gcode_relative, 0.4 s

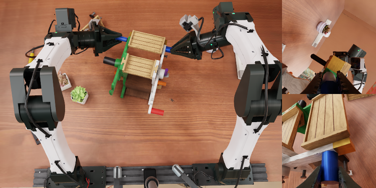R 409 -98 152, 0 89 -46, 83 -26 -50, 19. L 463 94 148, 18 -95 -26, 49 -15 86, 15. Camera 27 19 880, 30 0 -95, -3 -100 -1

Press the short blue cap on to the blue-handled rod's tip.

T1 G91 G1 X-0.2 Y-1.3 Z-1.5 A-0.3 B0.0 C-0.1 S0.0
T2 G91 G1 X2.7 Y0.9 Z0.0 A0.4 B-0.4 C0.0 S7.8
